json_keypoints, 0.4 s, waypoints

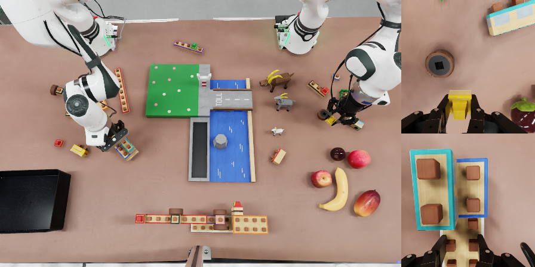R 520 -359 32, 0 0 -100, 71 -71 0, 46. L 457 586 78, 12 -14 -98, 80 60 1, 31. Camera 855 34 1047, -33 -1 -94, 0 100 -2
{"right": {"points": [519.8, -358.8, 151.8, 496.7, -336.0, 31.6, 543.2, -382.4, 31.9]}, "left": {"points": [442.5, 603.2, 195.9, 477.5, 601.7, 78.3, 436.5, 570.8, 77.7]}}

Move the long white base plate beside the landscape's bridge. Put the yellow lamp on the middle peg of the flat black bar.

{"right": {"points": [519.6, -359.0, 151.1, 510.5, -350.2, 31.1, 528.6, -368.3, 31.1]}, "left": {"points": [388.6, 606.6, 214.2, 401.2, 589.6, 95.7, 381.4, 587.1, 95.6]}}
